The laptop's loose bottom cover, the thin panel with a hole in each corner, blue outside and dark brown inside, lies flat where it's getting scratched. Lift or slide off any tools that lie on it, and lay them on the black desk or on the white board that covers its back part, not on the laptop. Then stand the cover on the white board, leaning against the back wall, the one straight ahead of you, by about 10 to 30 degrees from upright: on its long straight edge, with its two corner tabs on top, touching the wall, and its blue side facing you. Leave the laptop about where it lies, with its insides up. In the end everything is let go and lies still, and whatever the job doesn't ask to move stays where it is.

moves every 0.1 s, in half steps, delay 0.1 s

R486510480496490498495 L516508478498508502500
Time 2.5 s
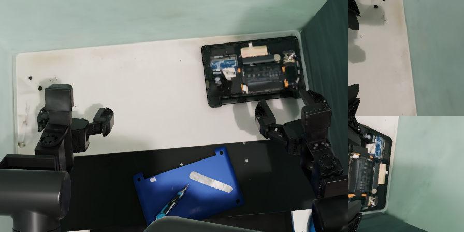C581 R561755311481558579597498525083e586681183 L447755301504582557600499494082e443687187

R472518461493480493495 L535518455494514503500
R454530435487470489488e566478501 L560532426490522503489
R444536420483462486489e578476508 L573536411487528505489
R437540411481456486483 L578542399485532505484e456476461
R433538411481456486488 L581540398485532505487e457476470
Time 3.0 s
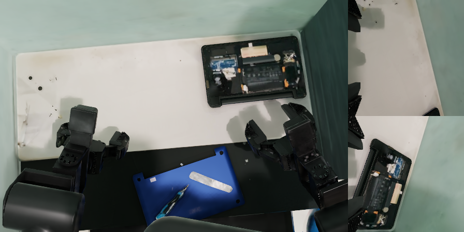C581 R551761298469568567588494548071e596678184 L459761287510586551597502478075e439684180

R435538411483458486483 L579540397485532505485
R432536415483458488488 L583540398487532505489
R434538415483458486483 L579540397487532505486
R436536417483456486488 L581540396485532505489
R434534415483456488484 L577540397485532507486
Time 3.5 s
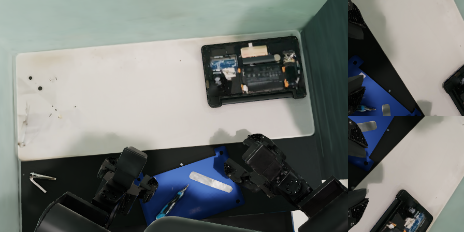C581 R536772275458582540562494578049e604677190 L478770262518591536587502451056e432680175

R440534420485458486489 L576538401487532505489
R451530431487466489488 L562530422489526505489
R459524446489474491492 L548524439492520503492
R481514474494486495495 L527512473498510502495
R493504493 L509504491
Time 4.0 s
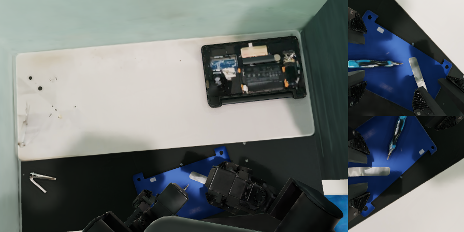C581 R523779258457589517536500593032e604680199 L493778242521595523575500433042e432681177

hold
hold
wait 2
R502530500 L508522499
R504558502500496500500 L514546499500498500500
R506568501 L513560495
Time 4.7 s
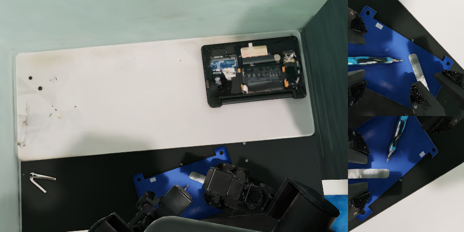C581 R523783257457589516535500594031e603681201 L495781242521595524574500433042e433681177

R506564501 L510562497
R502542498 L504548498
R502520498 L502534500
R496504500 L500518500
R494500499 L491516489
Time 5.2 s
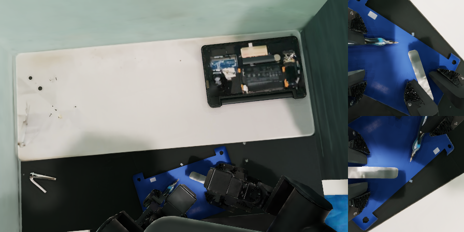C581 R524794258457589515534500594031e599683203 L498791243522594525575501434042e437684180

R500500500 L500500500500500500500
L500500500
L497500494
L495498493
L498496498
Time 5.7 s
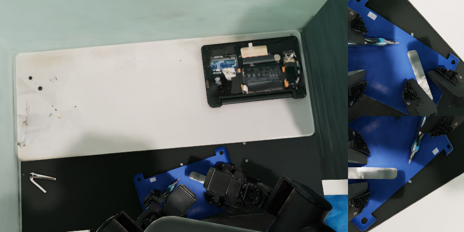C581 R524794257457589515534500594031e599683203 L498790243522594526575501434042e437684179

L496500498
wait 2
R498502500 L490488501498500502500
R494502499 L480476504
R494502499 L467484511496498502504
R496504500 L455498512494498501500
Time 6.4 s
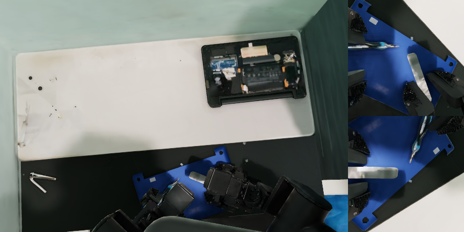C581 R524794258457589515534500594031e599683203 L495787244521595524575501434042e435683179

R498504498 L469502511
L487500511
hold
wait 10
R500504498 L496512502
R500504498 L494526503500502500500
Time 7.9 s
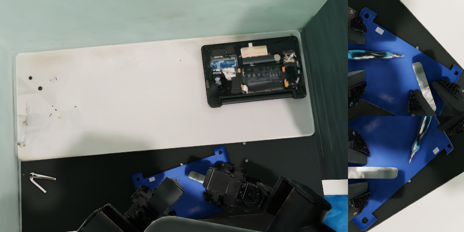C581 R523794258457589516534500594031e599683203 L490788245520595523575500434044e433683181

R500506496 L494528501500502502496
R502506496 L498522500
R502506496 L502514498500500500477
R505506494 L500510498500500500478
R505506494 L500504498500500500483
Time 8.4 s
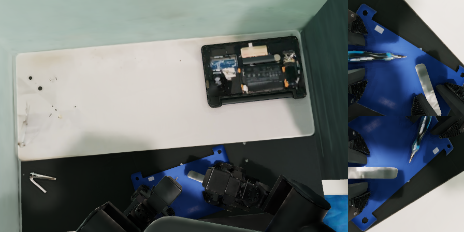C581 R523794258456588516534500594031e599683204 L489793246520595522575500434033e434684182

R505506494 L500502500500502500492
R505506494
R505506494
R505506494 L500502496
R505506494 L500502496
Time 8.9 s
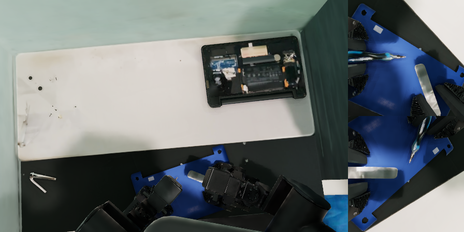C581 R523794258456588516534500594031e599683204 L489793246521595522575499433022e434684183

R505506494
R505506494
R505506494
R505506494
R505506494
R505506494
R505506494
R505504494498500498495 L498500500500500500486
R505502494498500498495 L498500500500500500486
R505500494498500498492 L500500500500498500490
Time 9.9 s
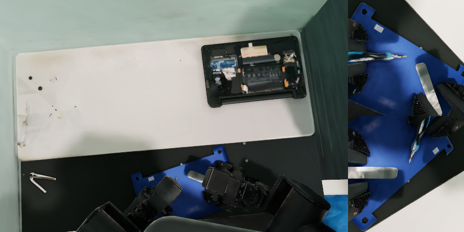C581 R523794258456589516534500594031e599683204 L489793246520595522574500433017e434684183

R505502494498500498493 L500498500500498500491
R504502496498500498491 L500500498500500500491
R504502496500500498493 L500500498500500500491
R504502496500500498491
R505502494500500498493
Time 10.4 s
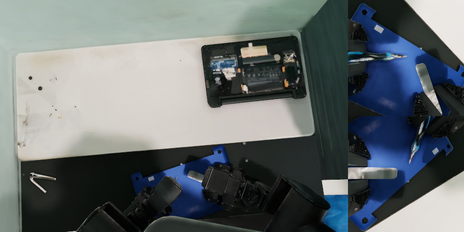C581 R522794258457589516534500594021e599684204 L489793246520595523574500433017e434684183

R506504497498500498495
R506504497
R506504497
R504504496500500498506
R504504496500500498490 L500482500
